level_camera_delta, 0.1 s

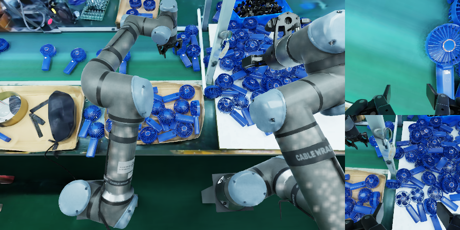R 285 530 433, -4 88 47, 100 1 7, 87. L -28 861 784, -1 100 3, 94 0 34, 64. Camera 948, -1 91 42, 100 2 0

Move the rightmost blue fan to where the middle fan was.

L578504500500493500499
